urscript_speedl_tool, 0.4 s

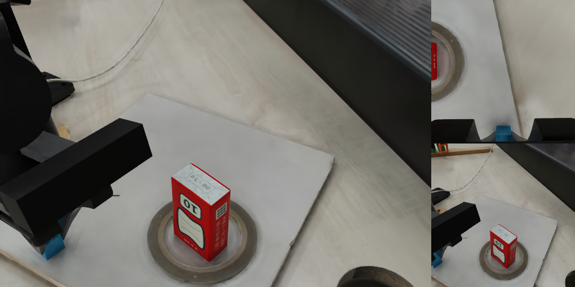R -153 330 261, 21 96 -18, -65 0 -76, 17. Camera 358, 1 64 77, 100 -1 0

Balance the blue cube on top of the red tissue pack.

speedl(in_tool([0.073, -0.030, -0.158, 0.00, 0.00, 0.00]), a=5)
rq_move(245)
